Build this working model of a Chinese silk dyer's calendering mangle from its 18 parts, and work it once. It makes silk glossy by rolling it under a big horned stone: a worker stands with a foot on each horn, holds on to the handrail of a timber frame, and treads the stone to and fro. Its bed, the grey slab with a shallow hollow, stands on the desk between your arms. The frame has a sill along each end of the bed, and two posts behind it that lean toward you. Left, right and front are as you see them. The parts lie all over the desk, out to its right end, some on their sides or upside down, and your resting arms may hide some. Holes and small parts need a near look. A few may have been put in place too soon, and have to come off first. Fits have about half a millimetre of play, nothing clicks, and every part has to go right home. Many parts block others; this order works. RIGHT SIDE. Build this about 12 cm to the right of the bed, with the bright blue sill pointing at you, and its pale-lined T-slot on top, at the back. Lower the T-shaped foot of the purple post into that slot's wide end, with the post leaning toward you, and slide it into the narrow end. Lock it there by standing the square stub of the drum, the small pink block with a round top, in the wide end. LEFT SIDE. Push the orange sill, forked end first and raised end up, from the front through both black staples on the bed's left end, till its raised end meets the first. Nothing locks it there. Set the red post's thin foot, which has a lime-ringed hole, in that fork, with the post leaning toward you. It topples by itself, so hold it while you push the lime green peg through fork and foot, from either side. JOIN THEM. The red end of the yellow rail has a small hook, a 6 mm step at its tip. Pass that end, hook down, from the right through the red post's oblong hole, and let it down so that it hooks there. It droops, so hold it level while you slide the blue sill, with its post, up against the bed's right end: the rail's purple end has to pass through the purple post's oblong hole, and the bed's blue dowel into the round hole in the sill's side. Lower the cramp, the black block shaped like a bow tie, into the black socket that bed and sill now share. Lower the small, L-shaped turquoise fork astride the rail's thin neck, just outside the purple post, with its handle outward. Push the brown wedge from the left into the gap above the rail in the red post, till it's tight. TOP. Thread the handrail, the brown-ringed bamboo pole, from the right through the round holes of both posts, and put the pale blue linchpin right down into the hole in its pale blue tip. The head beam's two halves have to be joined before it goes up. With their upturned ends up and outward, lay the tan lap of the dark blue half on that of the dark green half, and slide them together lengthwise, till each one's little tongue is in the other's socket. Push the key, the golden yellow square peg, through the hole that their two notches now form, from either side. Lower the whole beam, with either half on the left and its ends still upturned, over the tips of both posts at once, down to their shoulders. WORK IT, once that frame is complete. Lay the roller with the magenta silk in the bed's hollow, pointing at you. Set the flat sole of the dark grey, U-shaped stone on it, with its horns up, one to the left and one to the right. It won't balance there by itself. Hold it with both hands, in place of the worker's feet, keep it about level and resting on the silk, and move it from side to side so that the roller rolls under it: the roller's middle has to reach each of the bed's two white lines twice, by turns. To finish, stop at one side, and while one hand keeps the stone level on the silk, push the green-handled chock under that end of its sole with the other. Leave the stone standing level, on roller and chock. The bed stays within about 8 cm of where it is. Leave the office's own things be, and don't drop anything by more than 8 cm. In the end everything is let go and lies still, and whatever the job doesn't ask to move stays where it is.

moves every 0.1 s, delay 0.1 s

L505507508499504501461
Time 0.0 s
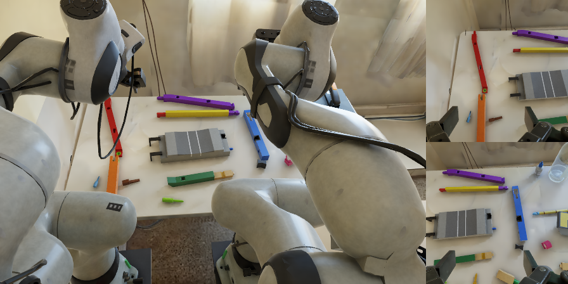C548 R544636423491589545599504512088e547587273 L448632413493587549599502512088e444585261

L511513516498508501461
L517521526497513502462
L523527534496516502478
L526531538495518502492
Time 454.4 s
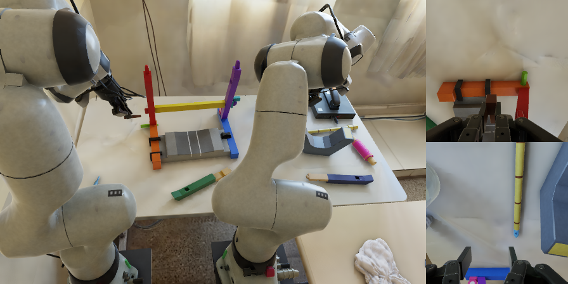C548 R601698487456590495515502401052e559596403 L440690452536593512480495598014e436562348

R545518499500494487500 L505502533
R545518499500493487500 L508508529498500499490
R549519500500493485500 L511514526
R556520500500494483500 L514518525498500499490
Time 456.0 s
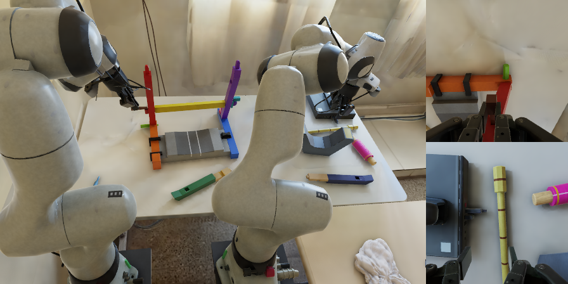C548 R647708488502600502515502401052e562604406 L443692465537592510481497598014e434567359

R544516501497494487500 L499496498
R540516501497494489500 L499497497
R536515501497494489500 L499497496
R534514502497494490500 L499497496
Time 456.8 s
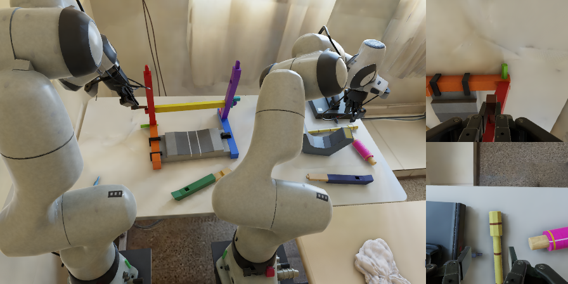C548 R663712488519598504515502401052e565610408 L443691466537592511481496598014e434567359

R521511501496494493500 L499500496
R521511501496494494500 L499500496
R521512501496494494500 L499500497
R518511501496495495500
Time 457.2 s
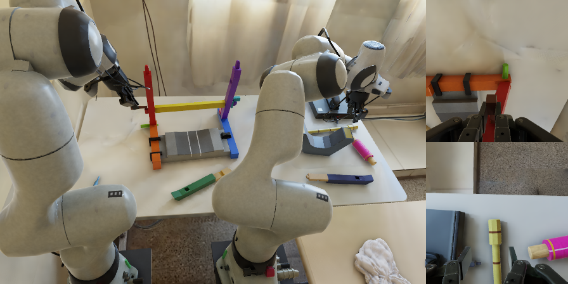C548 R666712488522597505515501401052e566612409 L443691465537592510481497598014e434567358

R516510500496495495500
R513510500496495496500
R511509500496495496500
R511509500496495496500
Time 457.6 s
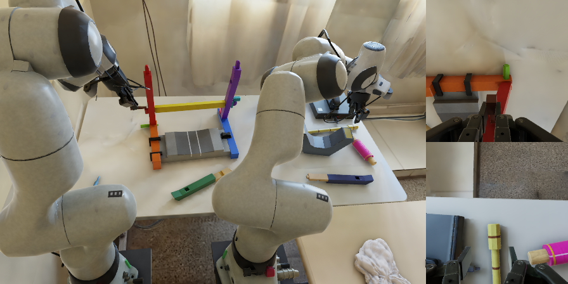C548 R668713488524597505515501401052e566613409 L443691465537592510481497598014e434566358

R511509500496495496500
R509509501497495497500
R506507502498496499500
R504504502
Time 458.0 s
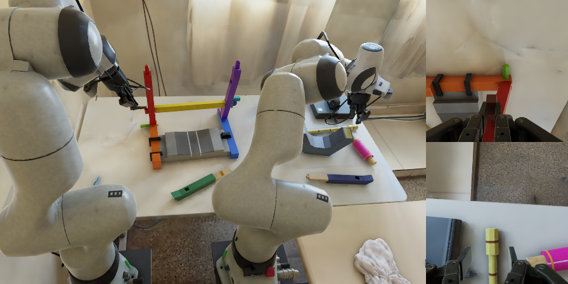C548 R670714488526596503518498402052e567614409 L443691465537592510481497598014e434566358

R501501502
R498499501
R496498500
R496498499
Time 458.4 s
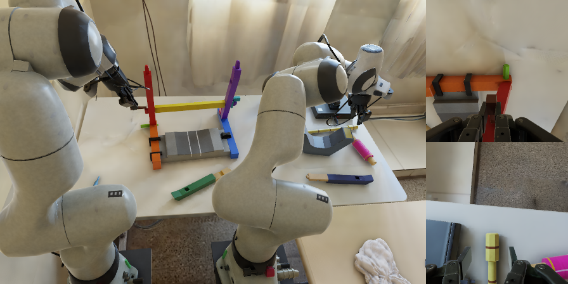C548 R672715489527596503520497402052e568616409 L443691465537592510481497598014e434566358

R496498499
R496498498
R497498498
R497498498
R497498498
R497498498
R497498498
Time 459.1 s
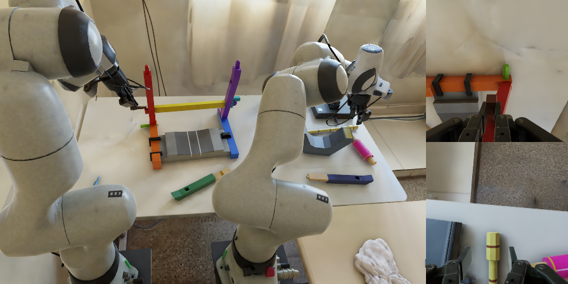C548 R671715489527596503520497402052e568616409 L443691465537592510481497598014e434566358

R498498498
R498499498
R499500498
R499501498
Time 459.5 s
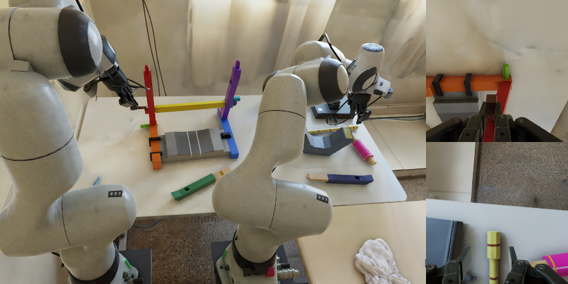C548 R671715489526597503520498402052e568616409 L443691465537592510481497598014e434566358

R499501498
hold
hold
hold
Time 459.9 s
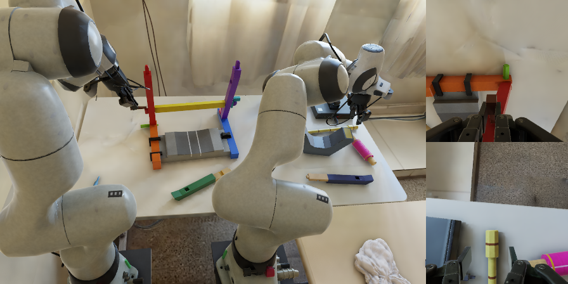C548 R671715488526597503520497402052e568615409 L443691465537592510481497598014e434566358

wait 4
L502502501
L504505502499501500490
L505505503
L506505503
L505505504
L504505504
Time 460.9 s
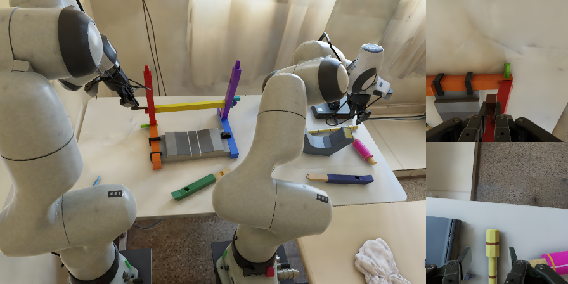C548 R670715488526597503520497402052e568615409 L444691464537592510482497598014e434566358

L502505504
L502505504
L502505504
L502505503
L502504503
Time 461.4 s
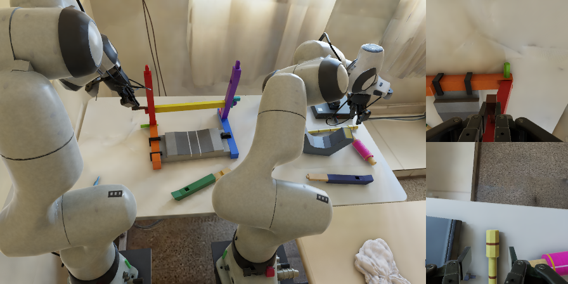C548 R670715488526597503520498402052e568615409 L444691465537592509482497598014e434567359

L502502502
hold
hold
L498499500
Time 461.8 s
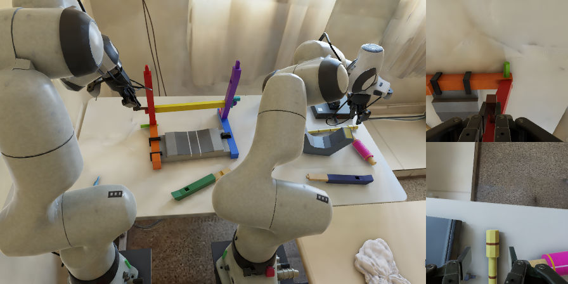C548 R670715488526597503520498402052e568615409 L445692465537592509482498598014e434567360

L498499499
L498499499
L497499499
L498499499
L498499499
L498499499
L498499499
L499499498
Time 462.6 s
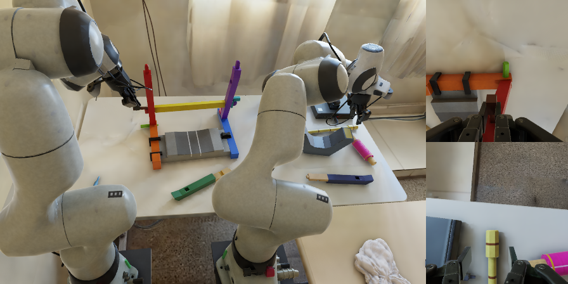C548 R671715488526597503520497402052e568615409 L445692466537592509482498598014e434567360

L499499498
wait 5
L501499499
L502499499
L505499499
L508499500
L511499500
L513499501
L513499501
L513499501
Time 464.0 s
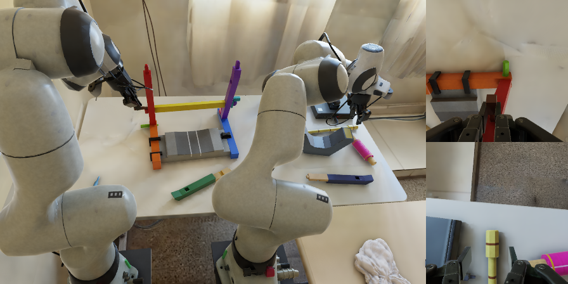C548 R671715488526597503520497402052e568615409 L446692466537592509482497598014e434567360

L514500501
L513500501
L514500501
L514500502
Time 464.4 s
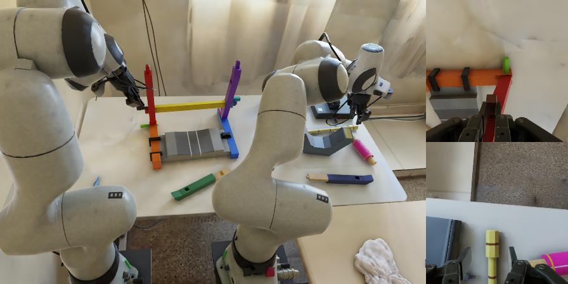C548 R671715488526597503520497402052e568615409 L449692466537593509482497598014e435567360

L514499502
L515499502
L517500502
L518500503
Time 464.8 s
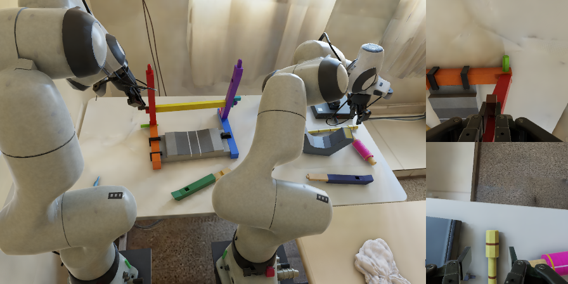C548 R671715488526597503520497402052e568615409 L450692467536593509482497598014e435567360

L518500503
L518500502
L518500502
L518500502
L518500502
L518500502
L518500502
L518500502
L515500502
L512500502
L509500501
L506500501
L505500501
L505500501500500498521
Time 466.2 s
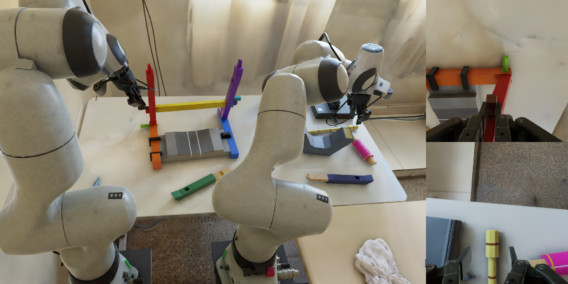C548 R671715488526597503520497402052e568615409 L450692467536593510481497598014e435567360

L505500501500500498521
L505500501500500498521
L505500501500500498513
L505500501
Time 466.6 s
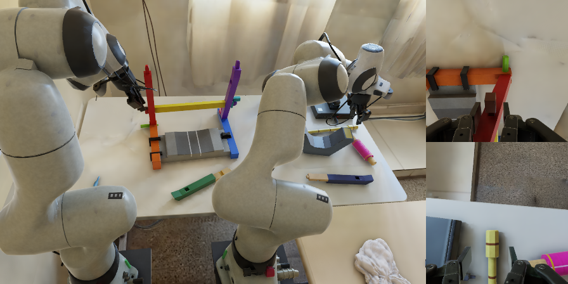C548 R671715488526597503520497402052e568615409 L450692467536593510481497598034e435567360

L505500501
L504500501
L503500501
hold
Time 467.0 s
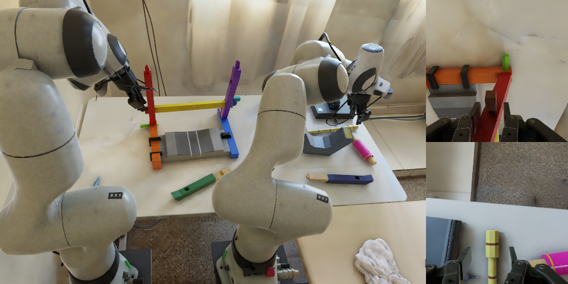C548 R671715488526597503520497402052e568615409 L450692467536593509482497598035e435567360

hold
hold
hold
hold
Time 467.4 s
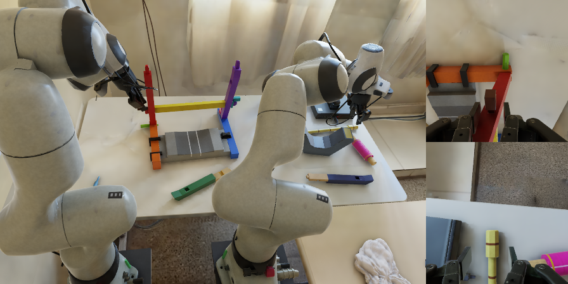C548 R671715488526597503520497402052e568615409 L451692467537592510481497598035e435567360

hold
hold
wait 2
Re510493494
Re521485487
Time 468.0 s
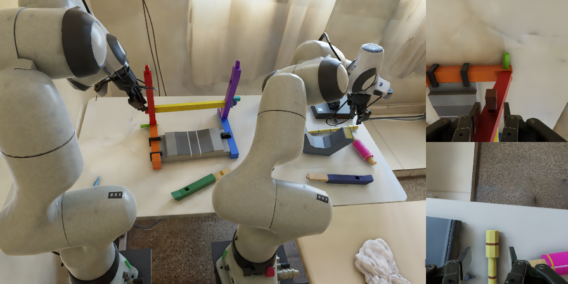C548 R671715488526596503520497402052e569615409 L451692467537592510481497598035e435567360

Re532479479
R500496504503501501500e540475473
R501490504504501501500e542475469
R501489502503500501500e541479468
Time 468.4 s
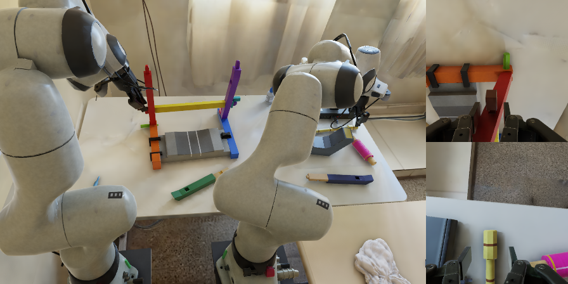C548 R671717488527596501520495402052e576612405 L451692466537592509482497598035e435568360

R498493502
R496500501
R497505501
R498506501498500497500
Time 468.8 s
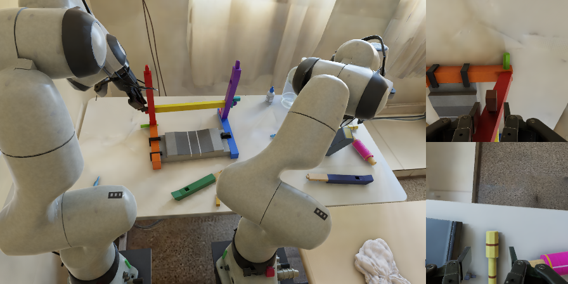C548 R671714488524597504520499402052e584607398 L451692467537592509481497598035e435568360

R500504501
R503501501
R505499500
R506499500
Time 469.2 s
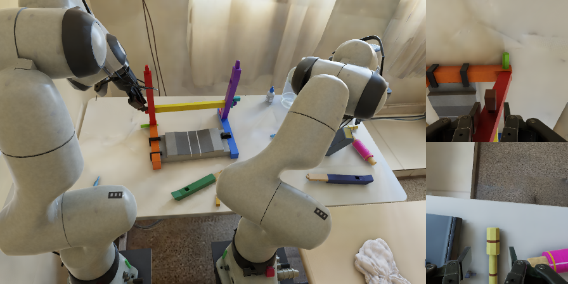C548 R669715488526596502520497402052e584607398 L451692467537592510481497598035e435568360

R505499500
R505500500
R504500501
R503500502
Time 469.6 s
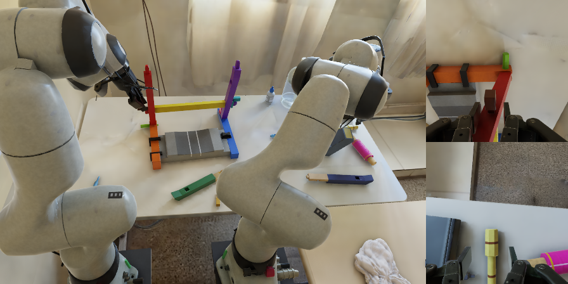C548 R670715488527596502520497402052e584607398 L451692467537592510481497598035e435568361

R501500502
R500501502
R500502501
R499502501
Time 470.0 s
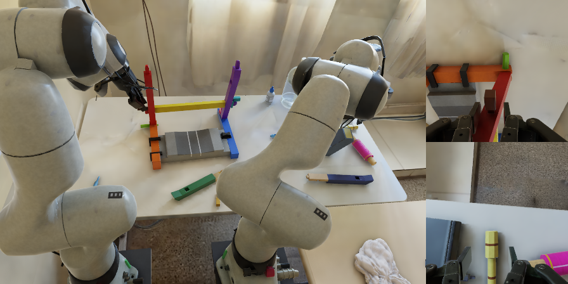C548 R671714488527596502520497402052e584607398 L451692467537592510481497598035e435568361

R500502501
R500502501
hold
hold
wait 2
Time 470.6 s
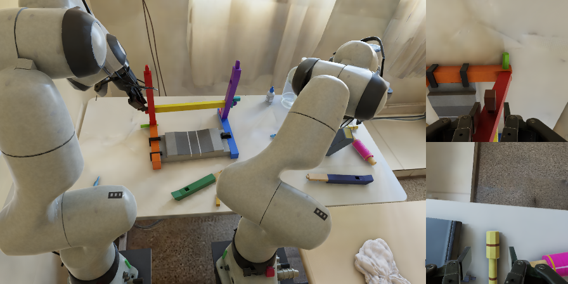C548 R671715489527596503520497402052e584608398 L451692467537592510481497598035e435568361

hold
R502510499500500501500
R505518499
R507524499501501501500
R507521500
R507518503
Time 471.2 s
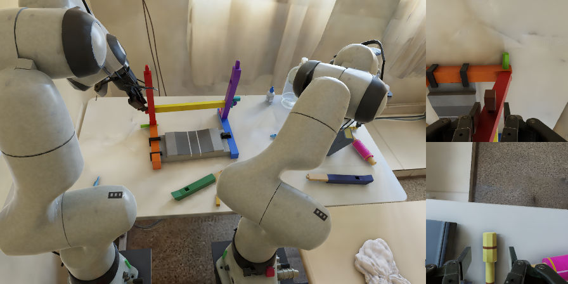C548 R672719487526597502519497402052e586610398 L451692467537592510481497598035e435568361

R506514505
R505511506
R504510506
R504509506
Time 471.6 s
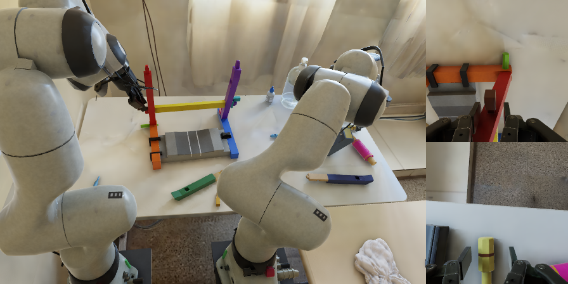C548 R673724487526597501518496402052e587614399 L451692467537592510481497598035e435568361

R503509506
R503509506
R503509506
R502506505
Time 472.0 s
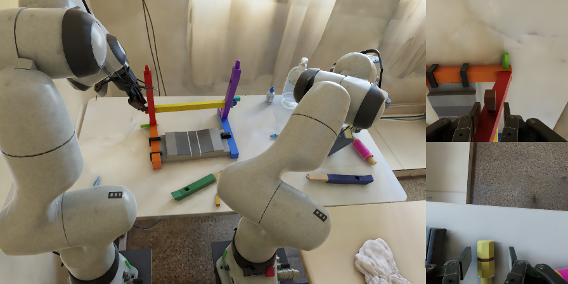C548 R674726487526597501518496402052e588616399 L451692467537592510481497598035e435568361

R502504505
R501502505
R501500505
R501500505
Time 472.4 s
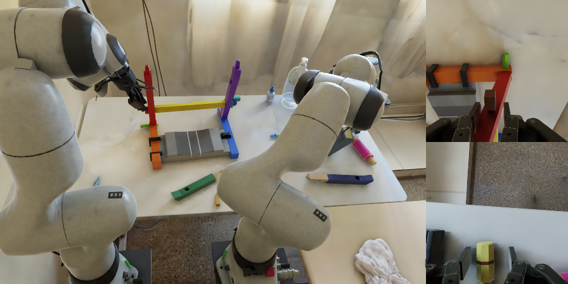C548 R674728487526597501518496402052e588617399 L451692467537592510481497598035e435568361

R500500505
R500501504
R499501502
hold
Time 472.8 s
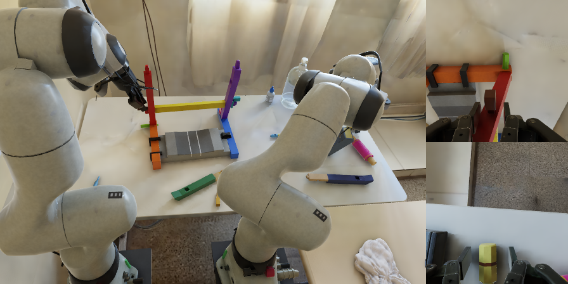C548 R675727488527596502519497402052e588617399 L451692467537592510481497598035e435568361

hold
R499500500500500501460
R499500500500500501460
R499500500500500501460
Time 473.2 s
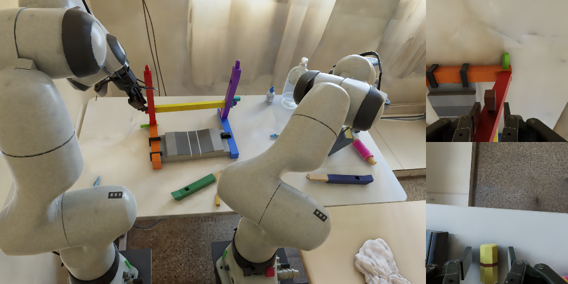C548 R675728489527596503519498402043e588618400 L451692467537592510481497598035e435568361

R499500500500499501466
R500500499500499501478
R500500499500499500478
R500500499500499500478
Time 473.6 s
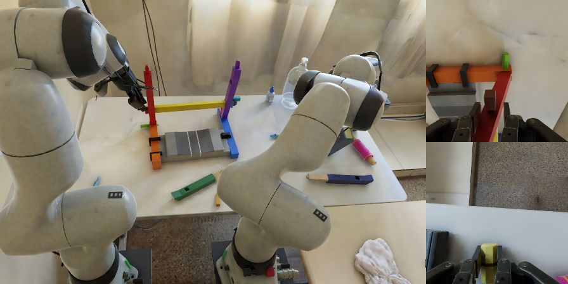C548 R675728489526597503519498402023e588618399 L451692467537592510481497598035e435568361

hold
hold
hold
hold
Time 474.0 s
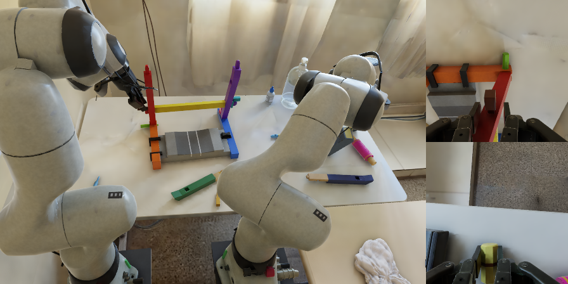C548 R675728489526597504519498402023e588618399 L451692467537592510481497598035e435568361

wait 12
R498497499 L497495499
R498494499 L495491499
R498481499 L489476498500500501500
R497468500 L483461496
R486450501 L483443501502499503509
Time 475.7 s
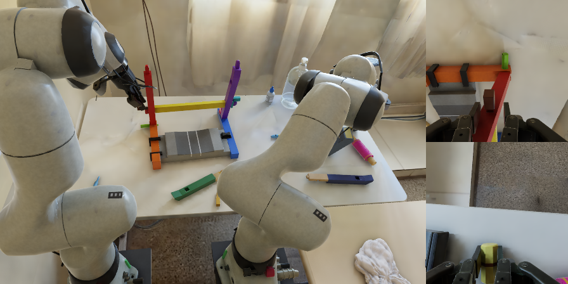C548 R675727489526596504519499402023e588616399 L450690467538592509481498598035e435567360

R475437501 L483431506504498504509
R462431499 L485424511505496505508
R454429497497501502490 L486424513506495505500
R451430495497502502490 L486426515506495505500
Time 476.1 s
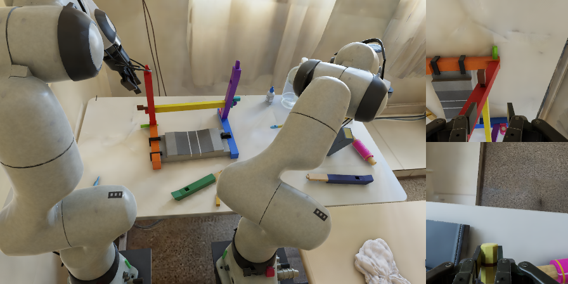C548 R670712492526596507521501402023e584607397 L447671472537592515480493598044e436564353

R452432494498503501490 L486428516505495504500
R454434493498503501490 L495432516504493505500
R456435492498504500490 L504435516502492506500
R462441491498504500490 L519454510499491507500
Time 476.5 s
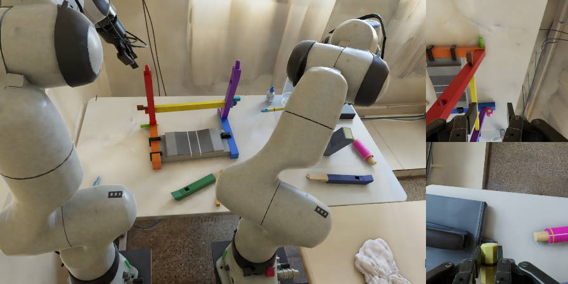C548 R656693494524597507523502403023e576593393 L446648477535591523475486596044e438562347

R467446492498504499490 L533471504496490508500
R472451492498504499490 L542486500495490508500
R483466491498504498490 L531495499496493506500
R484467492498504498490 L529500497496494507500
